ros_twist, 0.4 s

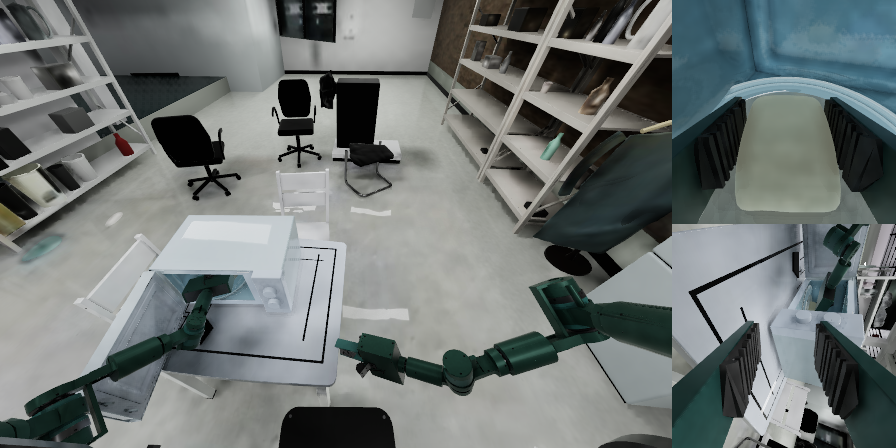R 295 -18 164, 35 86 -37, 15 34 93, 34. L 617 497 98, 89 27 -36, 29 -96 0, 48. Base. Camera 60 -5 877, 73 1 -69, 1 -100 -1

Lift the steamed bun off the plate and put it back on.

right_twist: {linear: {x: 0.000, y: 0.000, z: 0.000}, angular: {x: 0.00, y: 0.00, z: 0.00}}
right_gripper: {position: 0.033}
left_twist: {linear: {x: 0.002, y: 0.001, z: -0.023}, angular: {x: 0.02, y: 0.00, z: 0.00}}
left_gripper: {position: 0.076}
cmd_vel: {linear: {x: 0.000, y: 0.000}, angular: {z: 0.000}}
